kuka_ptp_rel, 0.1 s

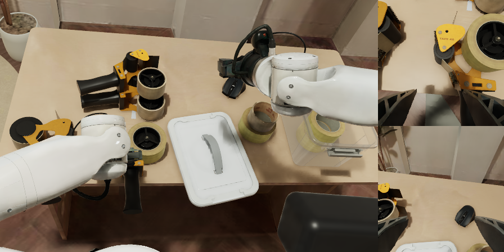R joints 19 -60 -21 -104 131 9 -56, 566 -16 299, 79 14 -60, 22 -97 6, 85. L joints 21 -10 1 -126 -131 21 60, 364 273 106, 38 3 -93, 16 -99 3, 55. Camera -33 203 853, 57 -14 -81, 0 -99 17

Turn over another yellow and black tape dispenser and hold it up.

R: GRIP(85.4)
L: PTP_REL {A1 -0.15, A2 -0.25, A3 0.06, A4 -0.01, A5 -0.05, A6 -0.02, A7 1.15}
L: GRIP(54.9)
